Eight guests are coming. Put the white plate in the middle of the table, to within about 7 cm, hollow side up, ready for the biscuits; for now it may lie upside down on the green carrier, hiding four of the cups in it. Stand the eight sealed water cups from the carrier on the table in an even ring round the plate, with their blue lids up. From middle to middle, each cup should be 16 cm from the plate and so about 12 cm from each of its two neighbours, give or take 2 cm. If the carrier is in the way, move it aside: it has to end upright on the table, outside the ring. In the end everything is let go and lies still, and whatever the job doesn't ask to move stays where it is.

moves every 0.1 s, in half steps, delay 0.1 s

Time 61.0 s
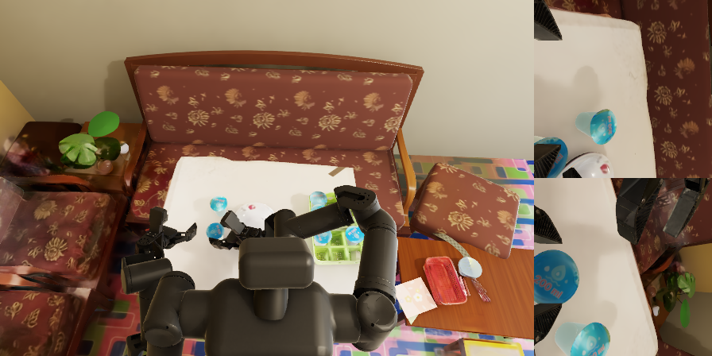C557 R453783374431560539550502586068e574709352 L424775381526558578595498470109e425763261

R542474499500506496500e538486492
R542484497498504496500e539492490
R558488494496508496500
R572490496496510496500
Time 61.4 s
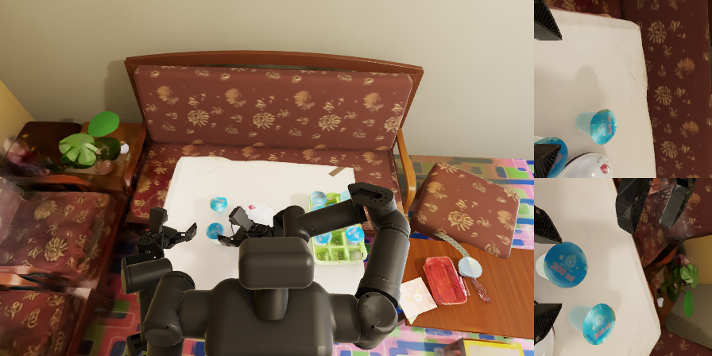C557 R463780374435563542555502584068e583704350 L424775381526558578595498470109e425763261

R572490496496508496500
R574492497498508494500
R574490497498508494500
R574490495496508496500
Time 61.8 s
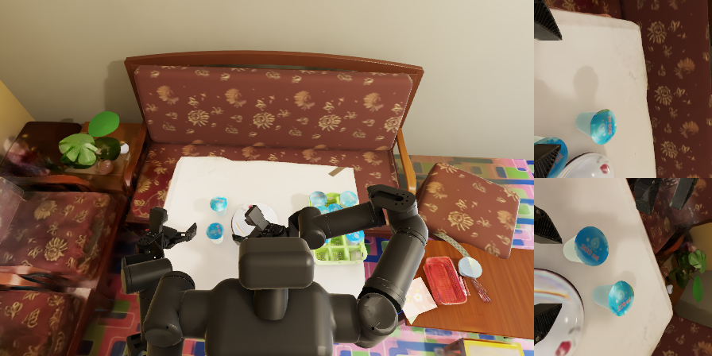C557 R478778373439566543560502580068e595701345 L424775381526558578595498470109e425763261

R574492495496508496500
R572494494496508494500
R572494496496508494500
R572494496496508494500
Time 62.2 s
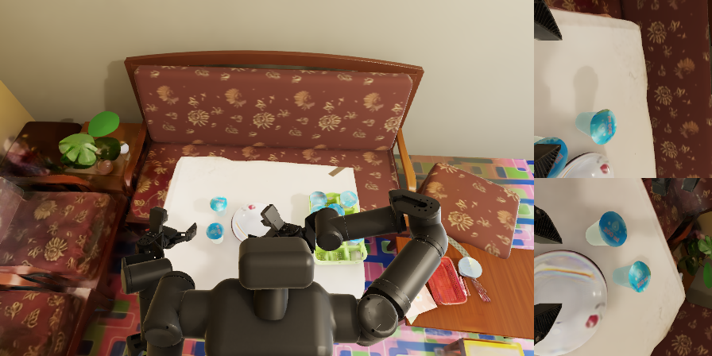C557 R493777372444570545564502577068e606697337 L424775381526558578595498470109e425763261

R574496495496510494500
R572498496498510496500
R570500496498508496500
R570502494496508496500
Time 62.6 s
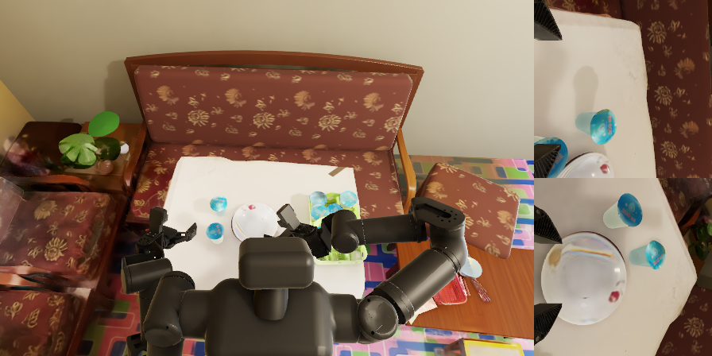C557 R508777371449573546569502572068e616695327 L424775381526558578595498470109e425763261

R570502496496508496500
R570504496498508496500
R570506498498508496500
R568510496496508496500
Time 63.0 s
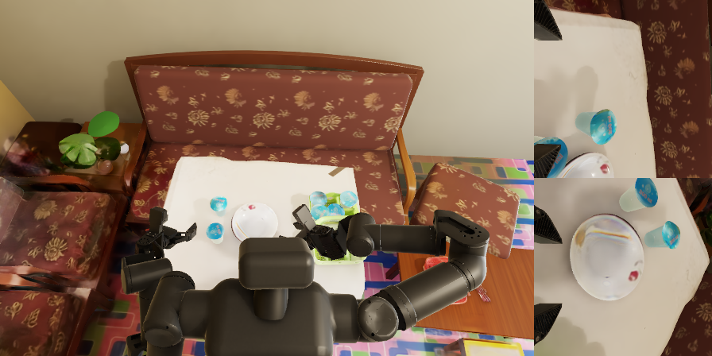C557 R522778370454576546573502569068e624694315 L424775381526558578595498470109e425763261

R566510498496508494500
R564510496498508494500
R562510498498508496500
R562514494496508498500
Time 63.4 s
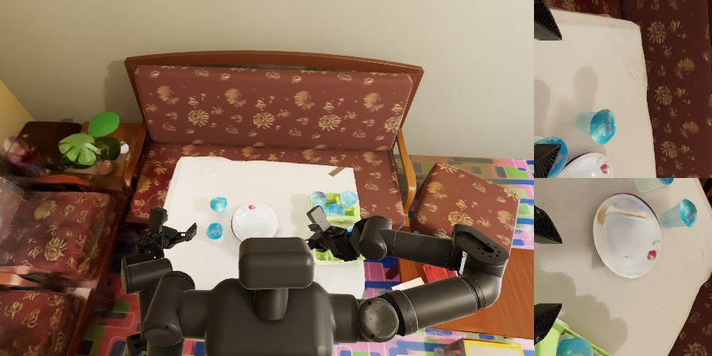C557 R535781369459579546576501565068e629694304 L424775381526558578595498470109e425763261

R560512498498508496500
R538506500
R530504500500504498500
R534506498498504498500
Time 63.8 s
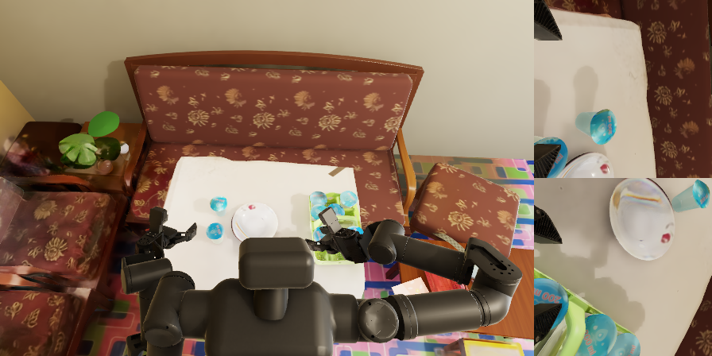C557 R544783368462580547579500562068e631696296 L424775381526558578595498470109e425763261

R534508498
R522502503
R518502501500502498500
R518502501
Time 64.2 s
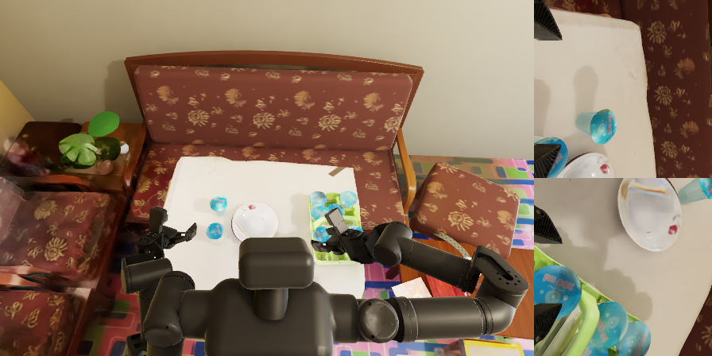C557 R550784368464581546580500561068e632696291 L424775381526558578595498470109e425763261

R516502501500502500500
R514502501500504500500
R514502501
R514502499498502498500
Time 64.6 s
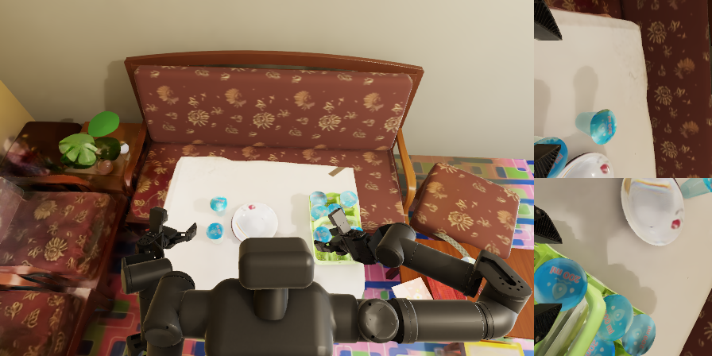C557 R553785368465581547580500559068e632697289 L424775381526558578595498470109e425763261

R514502499
R508500503
R504498504
hold
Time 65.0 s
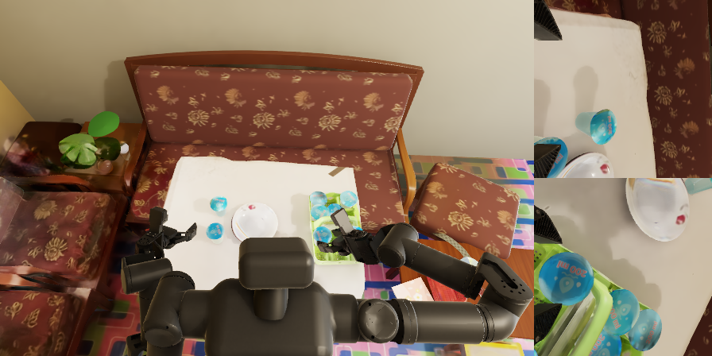C557 R555786367466582546581500559068e632697289 L424775381526558578595498470109e425763261

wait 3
R493516512
R485534521
R485542517
R489540511
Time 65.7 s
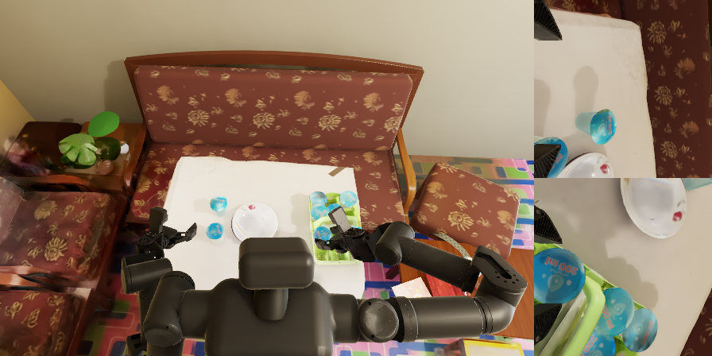C557 R552790372466581547581500559068e631696294 L424775381526558578595498470109e425763261

R492528506498500498494
R496520502498500498494
R496510500500500500474
R500506498500502500477
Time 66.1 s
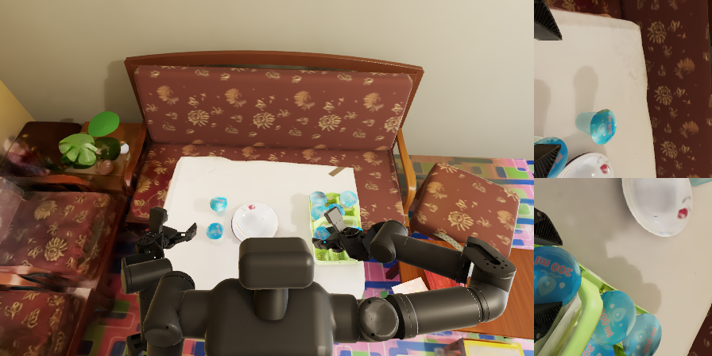C557 R551793373466581547581500559059e630697299 L424775381526558578595498470109e425763261

R500504496500502500483
R502506496498500500487
R502506496498500500488
R502506496498500500488
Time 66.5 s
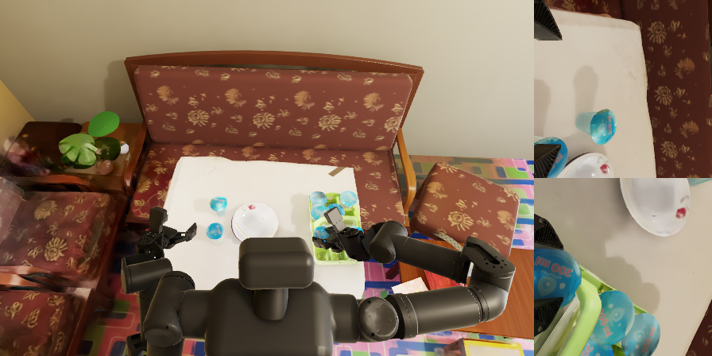C557 R551793374466581547581500559055e630697299 L424775381526558578595498470109e425763261

R502506496
R502506496
R502506496
R501488492
R501472490
R499446490
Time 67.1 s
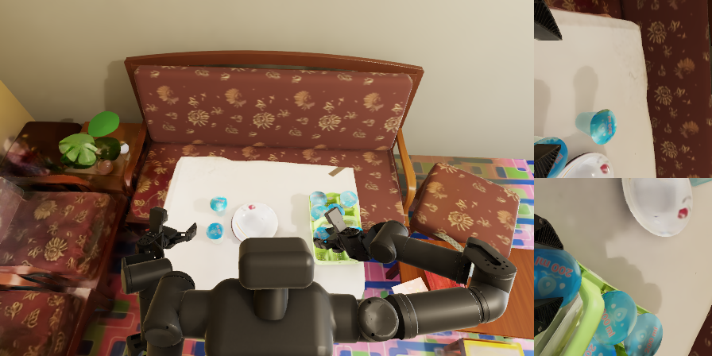C557 R552791372466582546581500559054e631696297 L424775381526558578595498470109e425763261

R498426494
R496426496
R496434498
R498460504
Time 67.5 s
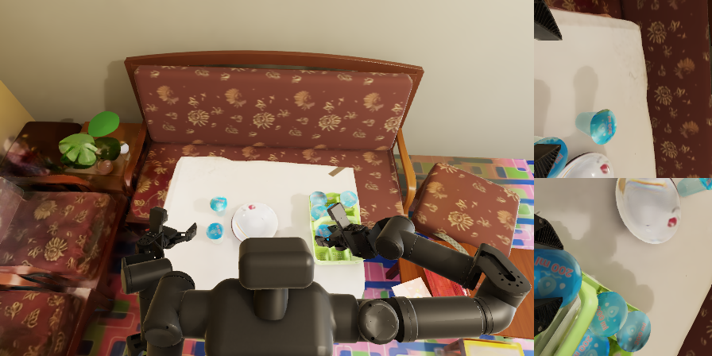C557 R551779369466582545581501559054e632695292 L424775381526558578595498470109e425763261

R498482506
R500496502
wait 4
R474478500500490500490
R446460495500478500490
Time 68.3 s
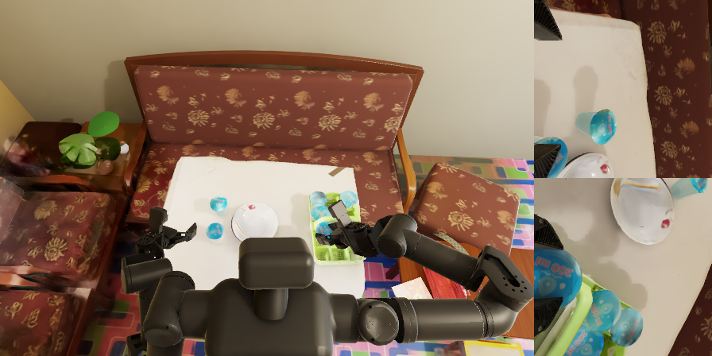C557 R550776369465582545580501560054e631694293 L424775381526558578595498470109e425763261

R430468498502472500490
R428488498502474500490
R428502496500476500490
R428508498500478500490
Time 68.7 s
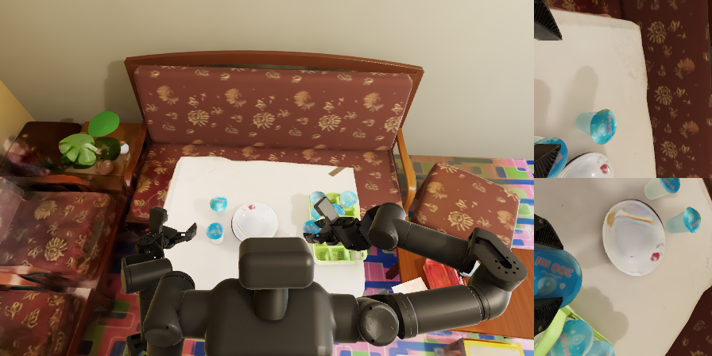C557 R535771369457582539567500574054e628690304 L424775381526558578595498470109e425763261

R428510494500480500490
R429512490500480500490
R429512488498482500490
R429512486498482500490
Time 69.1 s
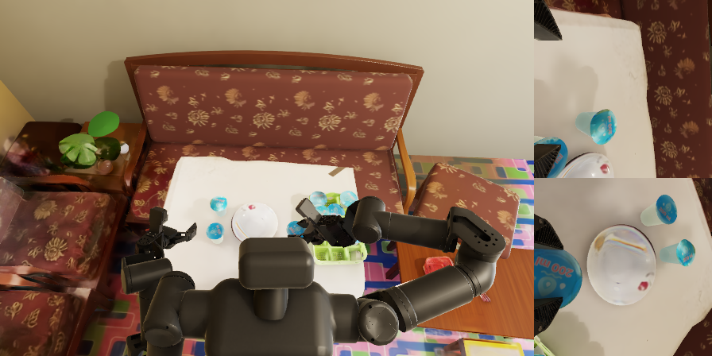C557 R520773368452581533556500583054e622688318 L424775381526558578595498470109e425763261

R429510486500488500490
R431510484
R429510480498496500490
R429512478
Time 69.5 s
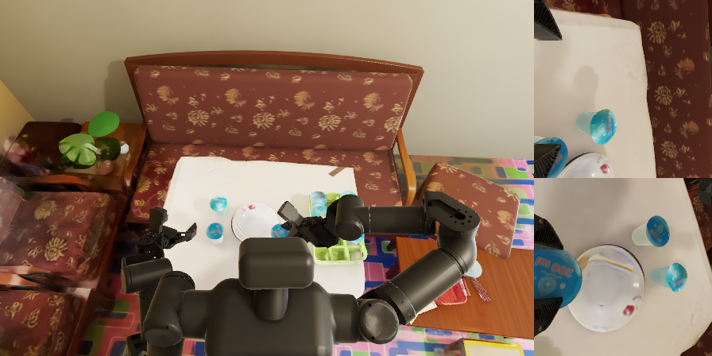C557 R506774365450581530552500586054e612687331 L424775381526558578595498470109e425763261

R431510480500496500490
R431510478
R431510478
R430510476498496500490
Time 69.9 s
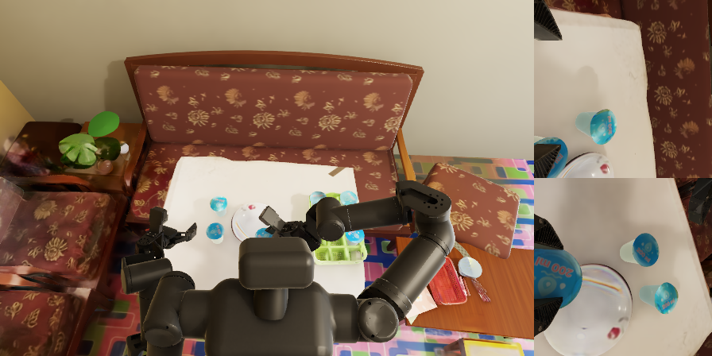C557 R492776361450581530551499586054e601689341 L424775381526558578595498470109e425763261

R432512476
R433510480
R435516478498496500490
R435522478
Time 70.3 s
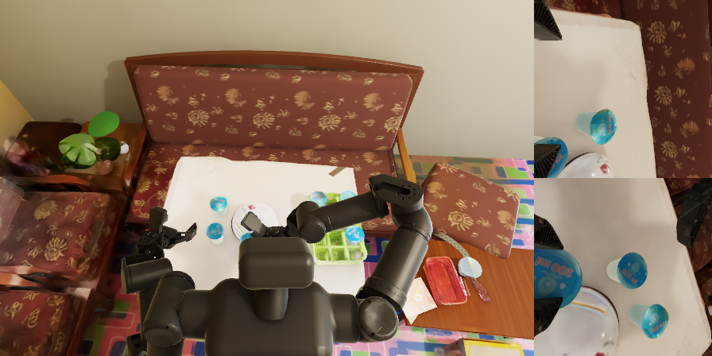C557 R479778357450582528549500587054e588692349 L424775381526558578595498470109e425763261

R445534481
R453540483498496500490
R473530488
R487530491
